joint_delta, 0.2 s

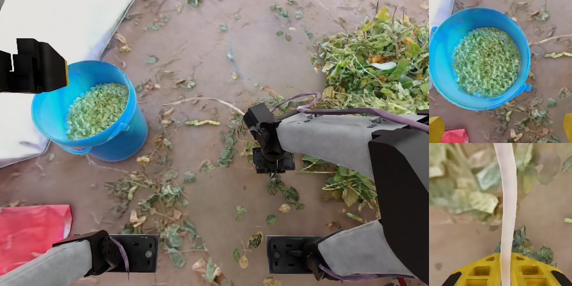R joints 24 103 45 -40 11 25, 224 -174 65, -3 -23 -97, 0 -97 23, 7. L joints 12 78 98 -84 6 11, 276 281 406, 47 0 -89, 0 -100 0, 94. Camera 79 -2 648, 35 0 -93, 1 -100 0

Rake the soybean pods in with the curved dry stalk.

R499500502505500500493
